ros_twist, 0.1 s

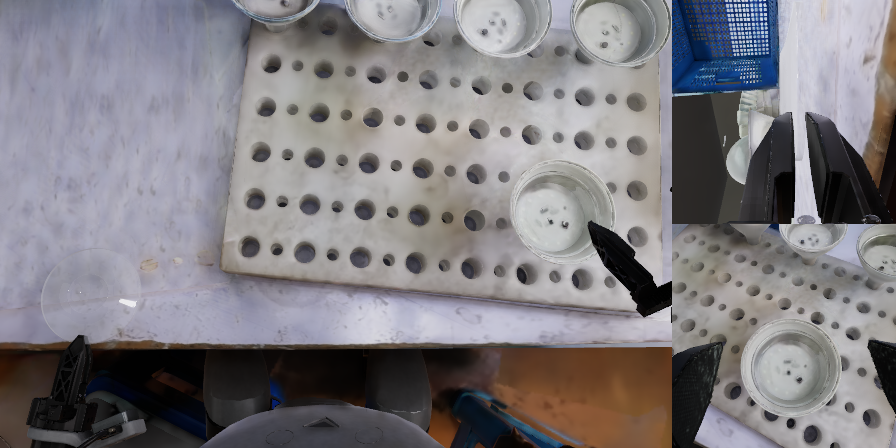R 228 -281 251, 74 30 -60, 37 -93 -2, 82. L 113 280 41, 98 -13 -12, -11 2 -99, 7. Camera 143 5 701, 17 -4 -98, -1 -100 4

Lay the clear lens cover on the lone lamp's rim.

right_twist: {linear: {x: 0.000, y: 0.000, z: 0.000}, angular: {x: 0.00, y: 0.00, z: 0.00}}
right_gripper: {position: 0.082}
left_twist: {linear: {x: 0.013, y: -0.007, z: 0.011}, angular: {x: 0.01, y: 0.01, z: -0.03}}
left_gripper: {position: 0.000}
